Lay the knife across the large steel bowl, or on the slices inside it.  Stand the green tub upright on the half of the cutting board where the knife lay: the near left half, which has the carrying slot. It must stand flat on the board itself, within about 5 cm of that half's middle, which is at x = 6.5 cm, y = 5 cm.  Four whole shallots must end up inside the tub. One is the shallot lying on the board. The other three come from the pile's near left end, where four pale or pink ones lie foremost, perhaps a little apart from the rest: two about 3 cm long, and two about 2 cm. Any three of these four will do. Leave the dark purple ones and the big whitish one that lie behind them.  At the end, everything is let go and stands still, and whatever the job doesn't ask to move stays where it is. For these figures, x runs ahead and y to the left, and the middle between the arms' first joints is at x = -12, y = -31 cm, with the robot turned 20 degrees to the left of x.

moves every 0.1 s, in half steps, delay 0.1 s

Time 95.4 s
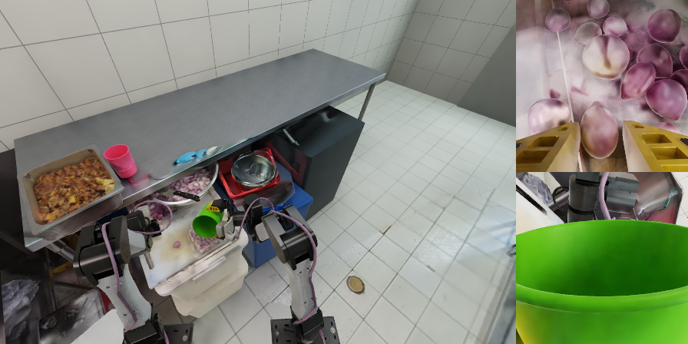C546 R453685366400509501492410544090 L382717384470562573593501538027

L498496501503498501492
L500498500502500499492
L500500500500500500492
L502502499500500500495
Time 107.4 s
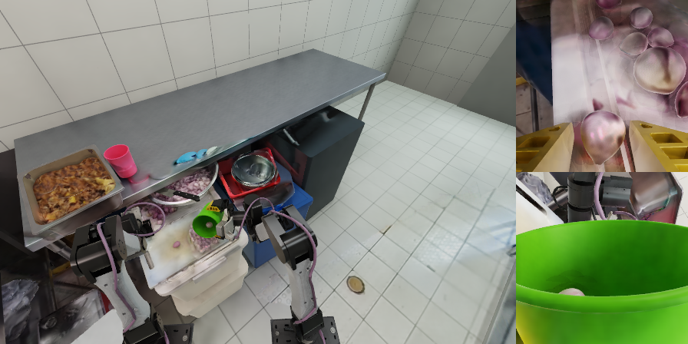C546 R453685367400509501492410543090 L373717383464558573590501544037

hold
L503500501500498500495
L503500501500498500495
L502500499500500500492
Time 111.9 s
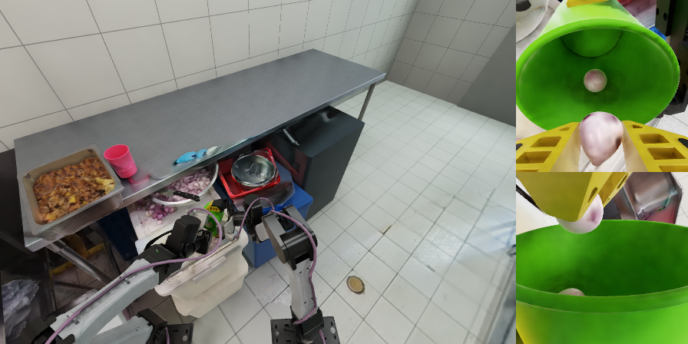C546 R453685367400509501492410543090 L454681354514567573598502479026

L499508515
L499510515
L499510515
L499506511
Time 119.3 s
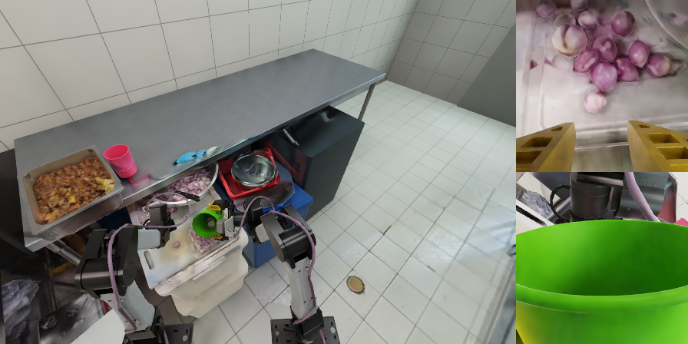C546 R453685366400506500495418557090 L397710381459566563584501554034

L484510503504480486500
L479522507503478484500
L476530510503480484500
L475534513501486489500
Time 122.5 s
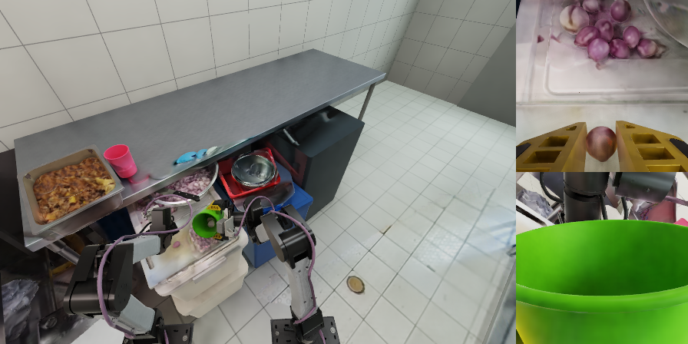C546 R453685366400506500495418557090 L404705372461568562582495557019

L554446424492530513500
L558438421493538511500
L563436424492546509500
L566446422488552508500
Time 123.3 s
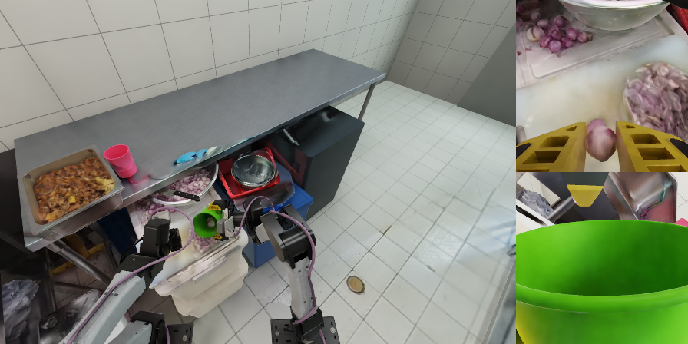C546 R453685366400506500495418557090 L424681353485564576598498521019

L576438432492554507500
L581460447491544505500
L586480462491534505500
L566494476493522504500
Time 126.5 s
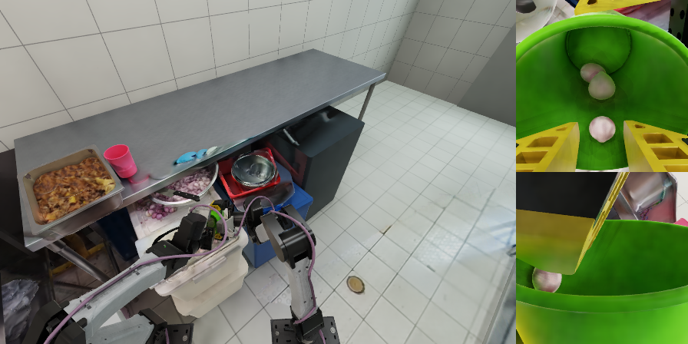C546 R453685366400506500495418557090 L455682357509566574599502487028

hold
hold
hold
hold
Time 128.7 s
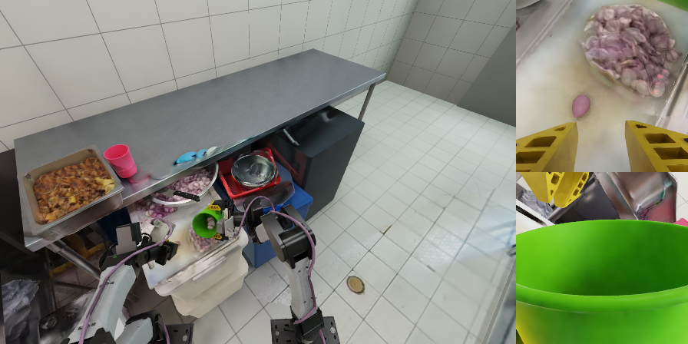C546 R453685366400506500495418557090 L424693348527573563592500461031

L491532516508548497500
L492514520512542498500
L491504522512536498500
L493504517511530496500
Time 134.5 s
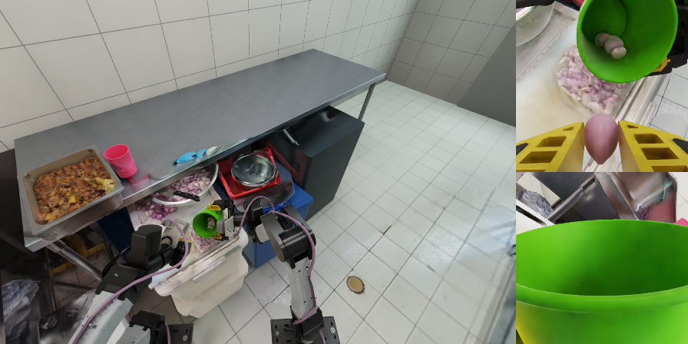C546 R453685366400506500495418557090 L443673340523566572594503467022

L510488524503456497500
L515500544508464497500
L528500550509476497500
L530498557513484494500
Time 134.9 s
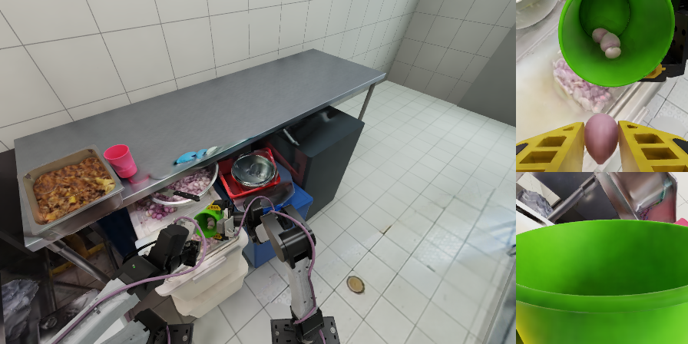C546 R453685366400506500495418557090 L449676341511570570598504481022

L519494561516486492500
L514490559518490490500
L514494552516494492500
L509498544513496494500
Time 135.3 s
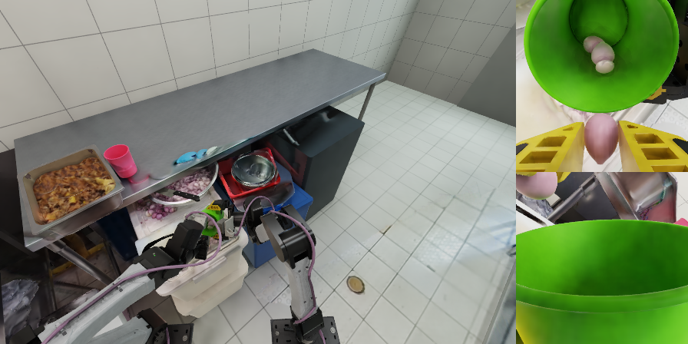C546 R453685366400506500495418557090 L453680348508570571599504485022

L506494536511496494500
L504492530511496494500
L503492528511498494500
L503496527509498497500
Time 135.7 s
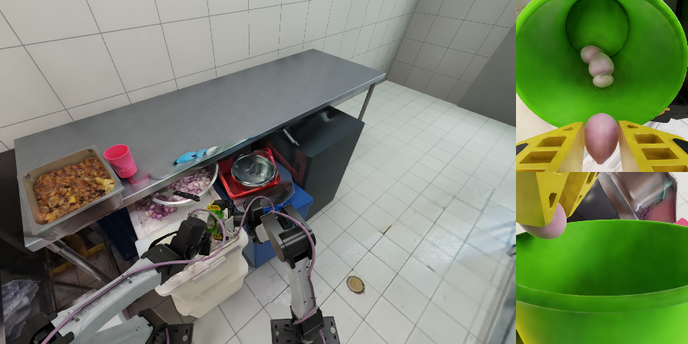C546 R453685366400506500495418557090 L454682352508569572599503487022

L503498527508498497500
L503498527508500497500
L501496523508500497500
L499492517508500497500
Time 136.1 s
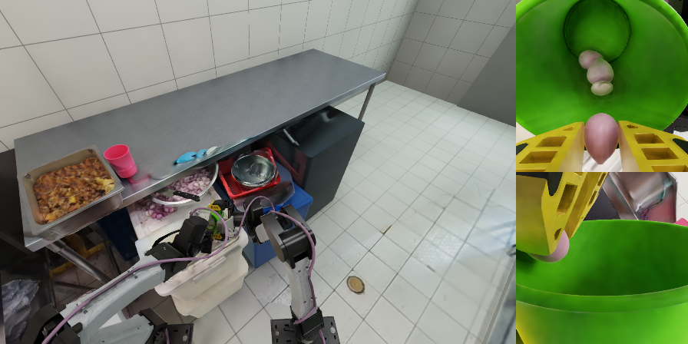C546 R453685366400506500495418557090 L455684354507568573599503488022

L500490513508502497500
L499490511506502498500
L499490509
L501490508
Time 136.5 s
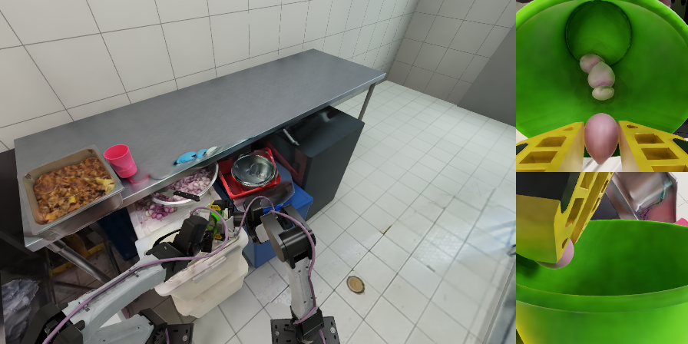C546 R453685366400506500495418557090 L455684355507567574599503488022

L501492508
L502492506
L501494502
hold
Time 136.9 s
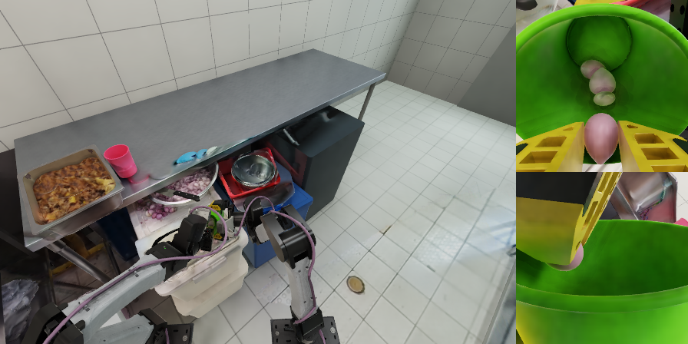C546 R453685366400506500495418557090 L455683356508566575599502487022

hold
hold
L500498500502500499514
L500498500502500499508
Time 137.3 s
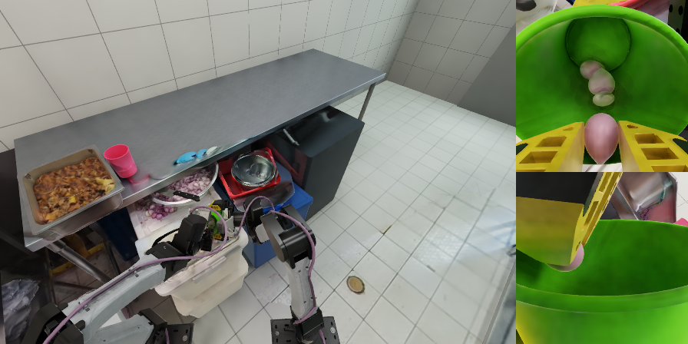C546 R453685366400506500495418557090 L455683356508566575599502487024

hold
hold
hold
hold
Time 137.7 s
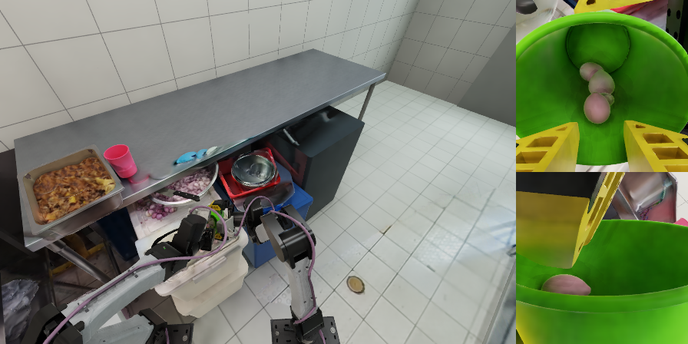C546 R453685366400506500495418557090 L455682356509565575599502487030

hold
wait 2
L495492491
L491484480
L478468461498498501500
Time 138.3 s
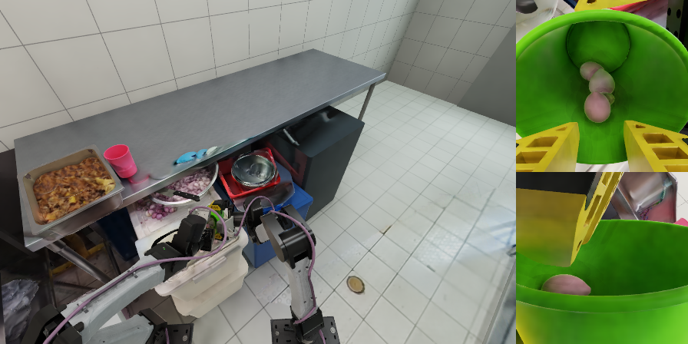C546 R453685366400506500495418557090 L455681356509565576599502487030

L467462446494496502500
L468472450491496503500
R495498498496502501490 L458464457487494505500
R489498498492504503490 L448458461484490503500
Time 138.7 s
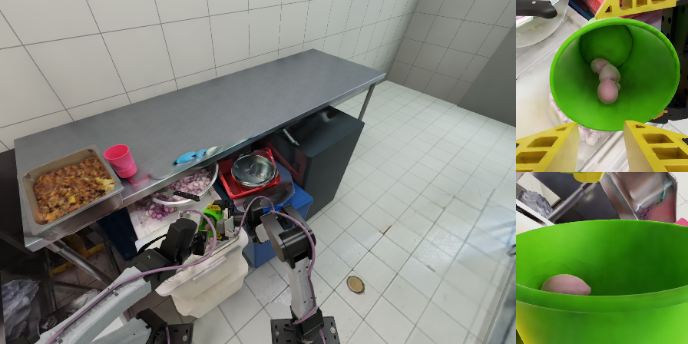C546 R453685366400506500495418557090 L451675350510564577599501487030

R486496496491504503490 L444450460484488503500
R476494491485506505490 L440448459482488502500
R466494486479508507490 L438452460478490503500
R459494486474510511490 L436454461474490505500
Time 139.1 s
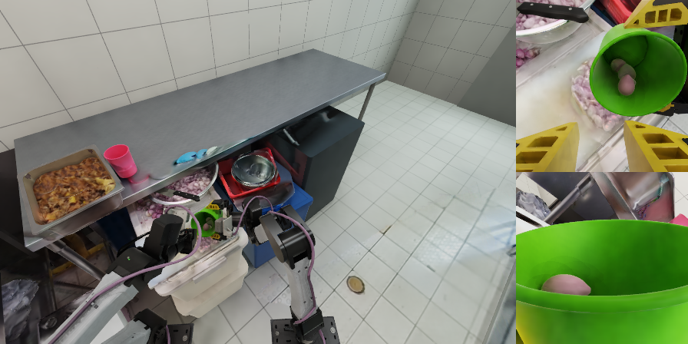C546 R451684366400505502497421562090 L442665346504566575600500495030

R470496491480510509490 L459472466478496503500
R468492494476512510490 L460474463478498503500
R465488495473514513490 L455474462475496502500
R459486493471514514490 L450462464477494501500
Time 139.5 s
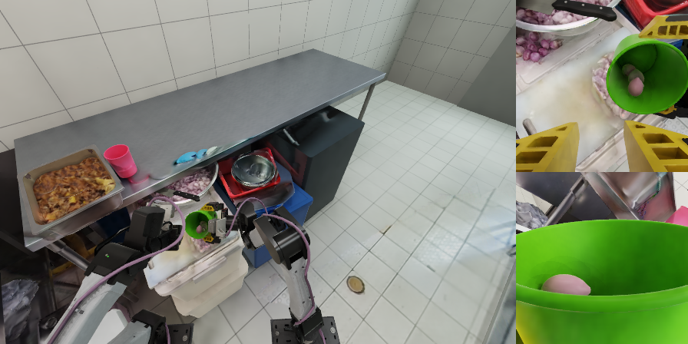C546 R446684364400503506502429571090 L433658343499571570600501501030

R449486488463518517490 L460462469481498500500
R444482490460520518490 L471474470481500500500
R440478491454524520490 L487492473483504499500
R436480492452526521490 L497498480487506500500
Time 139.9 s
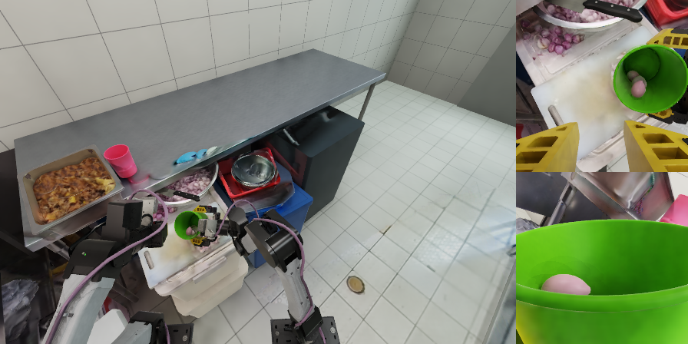C546 R437684360401500512510443582090 L424650340494574567600501507030

R434482497451528523490 L506506487489506499500
R430482499451530525490 L506504492491504499500
R426492500456528526490 L502500495493502498500
R425500498462528526490 L502498495
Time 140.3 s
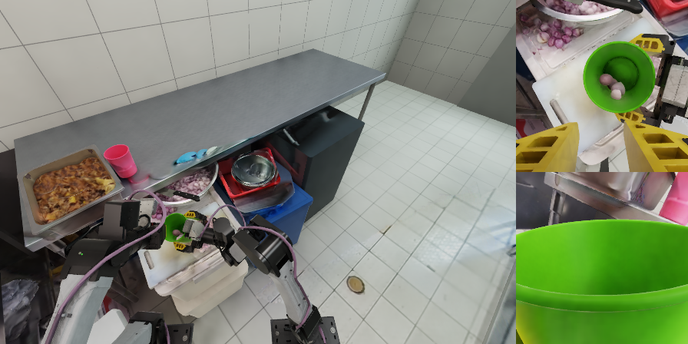C546 R426686356403499522521467592090 L424651338495576565600502505030

R435504501468524524490 L503496497
R437510500470524523490 L501498497
R439508500474522524490
R441504499476520523490
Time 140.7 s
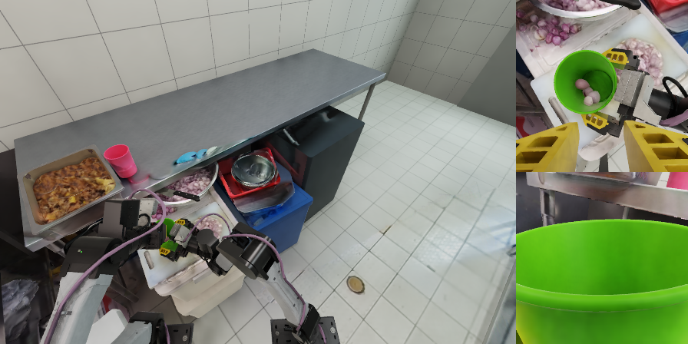C546 R414692354405500532531485594090 L425651338496577563600502504030

R457496498484516520490
R469494502489512518490
R475496508493510517490
R477500508495508516490
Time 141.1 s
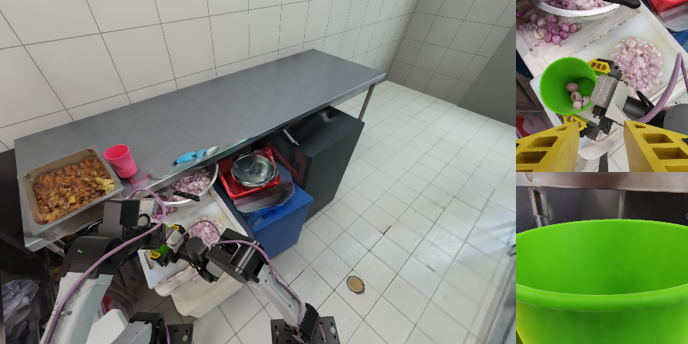C546 R407697352407500538538496592090 L425651338496578563600501504030

R477498501497506516490
R480488496499504517490
R481486494501504515490
R486492496502502512490
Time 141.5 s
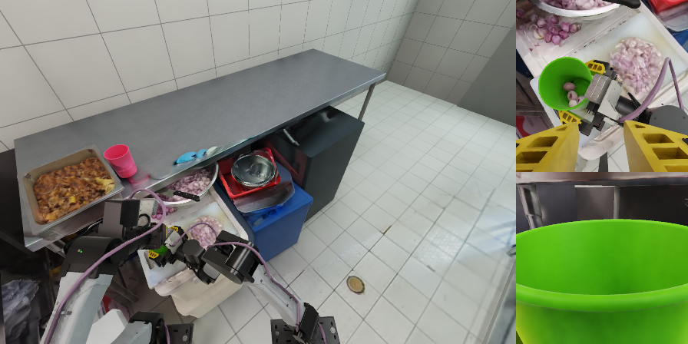C546 R405701353409499541541500591090 L425651338496578563600501504030

R487498498501502510490
R489502498501500508490
R489504498500500506490
R492504496
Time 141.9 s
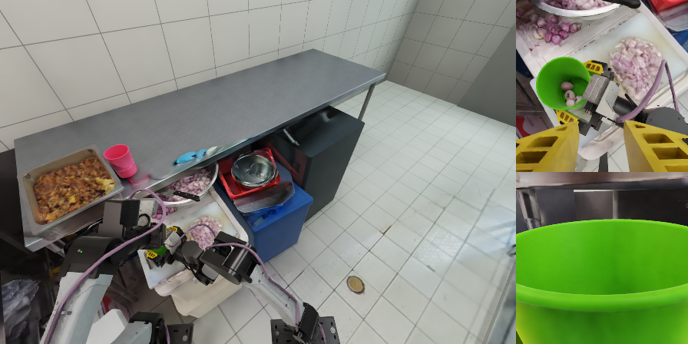C546 R404701354409497542542501591090 L425651338496578563600501504030

R492504494
R494504494
R494504494
R494504494
R494504494
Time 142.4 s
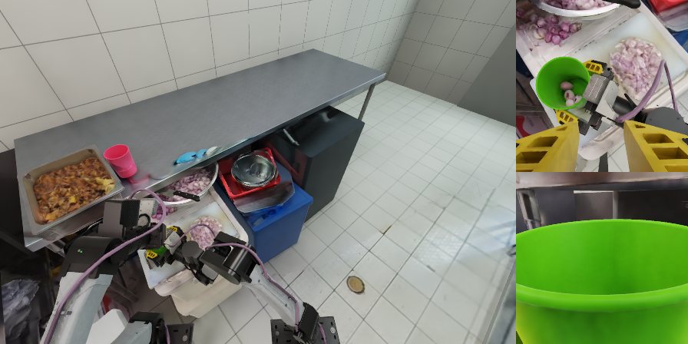C546 R404701354409496542542501591090 L425651338496578563600501504030

R494504496
R496504495
R497504497
R499502496
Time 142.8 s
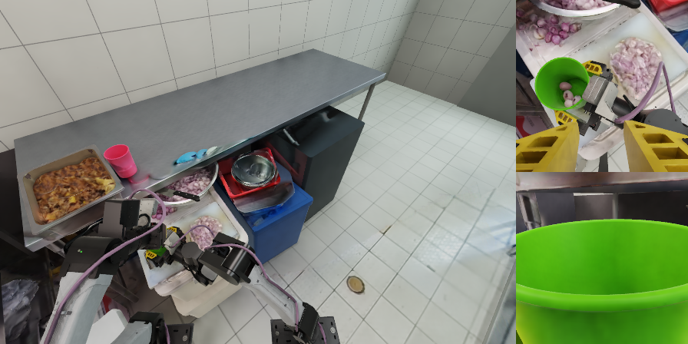C546 R403701353409495542542501591090 L425651338496578563600501504030

R499502496
R499502496
R499502498
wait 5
R500502500500500500514
R500502500500500500506
R500502500500500500505
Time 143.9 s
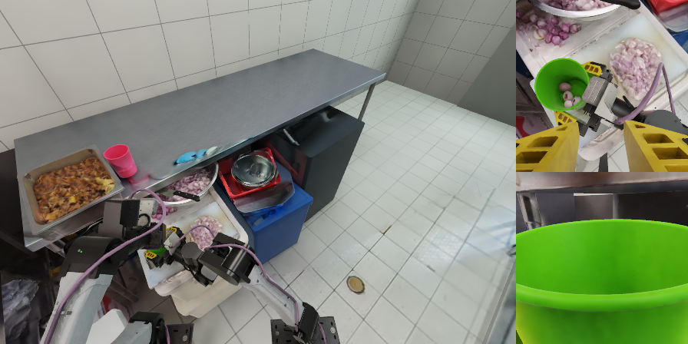C546 R403701353409495542542501591092 L425651338496577563600501504030

hold
R501498504
R501496504
R501496504
R501496504
R508492499500500500500
R514488497499500498500
R532474489497500491500
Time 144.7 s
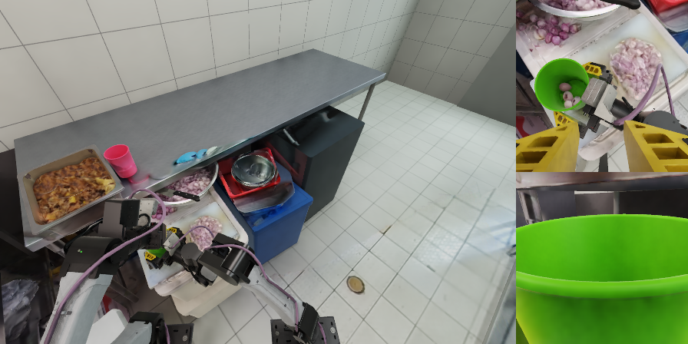C546 R403702353409496542542502591094 L425651338496577563600501504030

R549458481495500485500
R563418474494500481500
R570386470494500481500
R576386468492500475500
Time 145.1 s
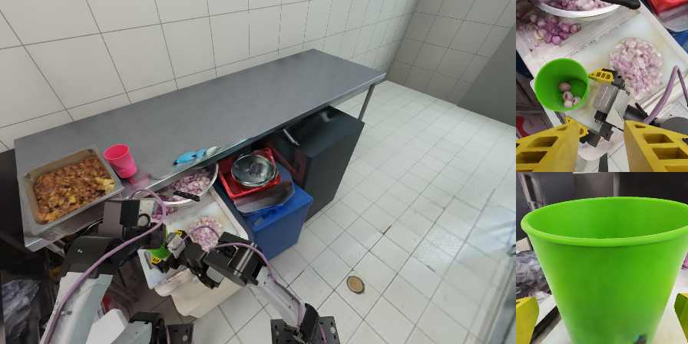C546 R411700348409508541542502591094 L425651338496577563600501504030

R578406467488500470500
R565448474488500470500
R555484477488500470500
R538516487491500473500
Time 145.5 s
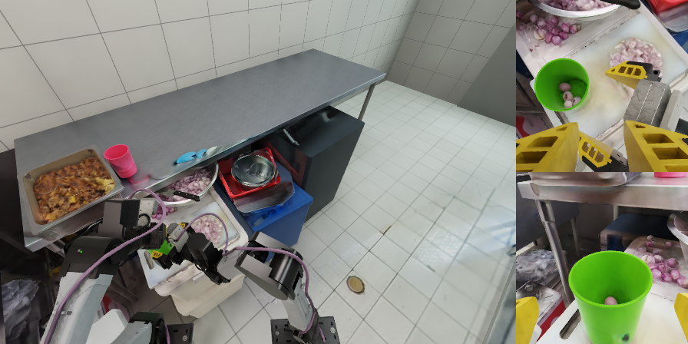C546 R420680344410515541542503591094 L425651338496577563600501504030

R527526493493500479500
R520514497498500488500
R516500499
R515490499
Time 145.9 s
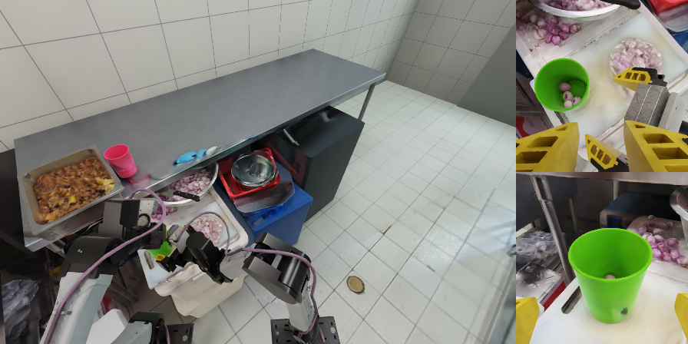C546 R422685342412526540542503591094 L425651338496577563600501504030

R513486500
R509482501
R505482502
R503490501
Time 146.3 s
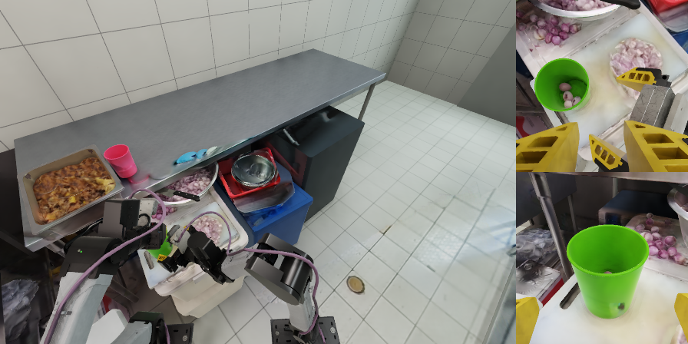C546 R424684342412527540542502591094 L425651338496577563600501504030

hold
hold
hold
hold
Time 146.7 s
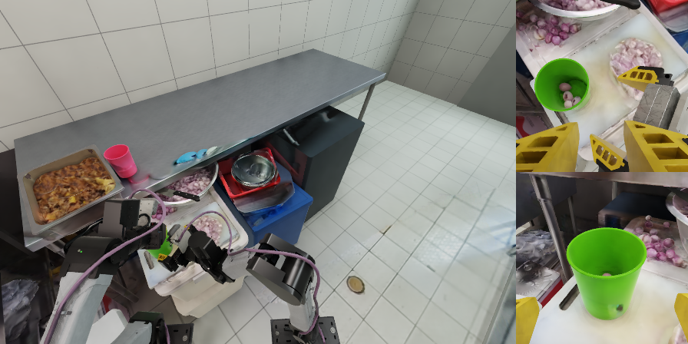C546 R424683342412526540542501591094 L425651338496577563600501504030

hold
hold
hold
hold
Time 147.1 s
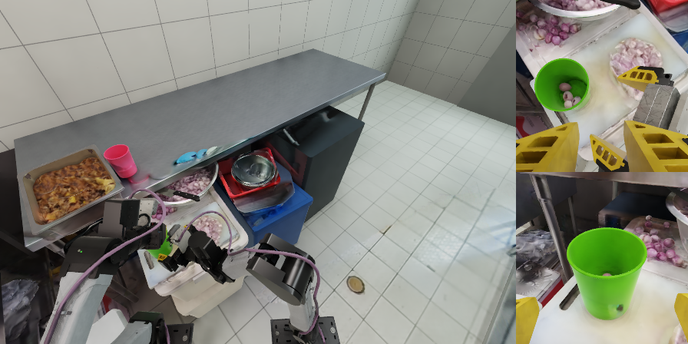C546 R424683342412526540542501591094 L425651338496577563600501504030

hold
hold
hold
hold
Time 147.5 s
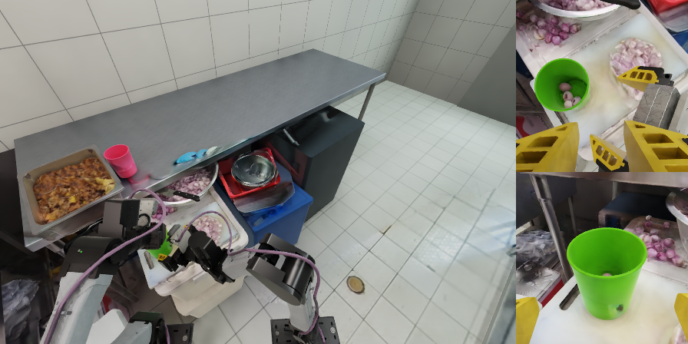C546 R424683342412526540542501591094 L425651338496577563600501504030

hold
hold
hold
hold
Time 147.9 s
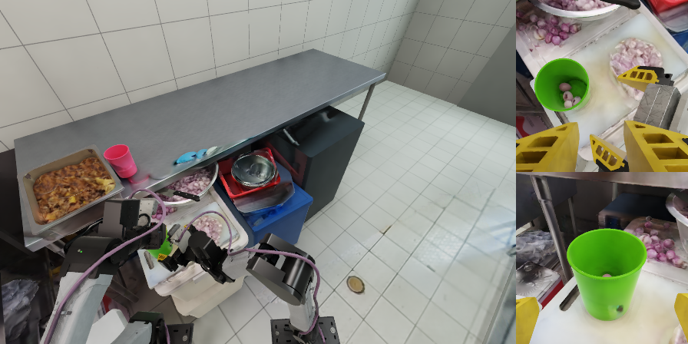C546 R424683342412526540542501591094 L425651338496577563600501504030

done
